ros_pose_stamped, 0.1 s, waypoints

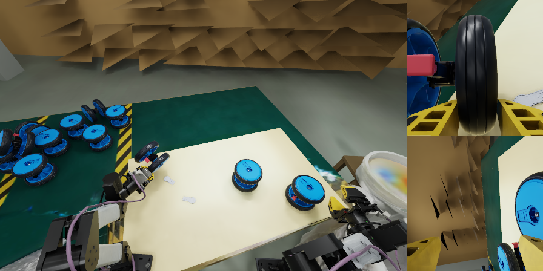R 226 -506 224, 99 3 -15, -15 2 -99, 72. L 344 284 130, 84 -47 -25, -53 -71 -45, 33. Camera -71 19 842, 68 1 -73, 3 -100 2
right_pose: {position: {x: 0.2258, y: -0.5055, z: 0.2240}, orientation: {x: -0.537, y: 0.536, z: -0.446, w: 0.475}}
right_gripper: {position: 0.0718}
left_pose: {position: {x: 0.3444, y: 0.2839, z: 0.1305}, orientation: {x: 0.694, y: -0.378, z: 0.613, w: 0.008}}
left_gripper: {position: 0.0329}

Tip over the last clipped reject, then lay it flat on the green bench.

right_pose: {position: {x: 0.2258, y: -0.5061, z: 0.2235}, orientation: {x: -0.536, y: 0.534, z: -0.449, w: 0.474}}
right_gripper: {position: 0.0717}
left_pose: {position: {x: 0.3464, y: 0.3451, z: 0.1702}, orientation: {x: 0.752, y: -0.139, z: 0.633, w: 0.123}}
left_gripper: {position: 0.0000}
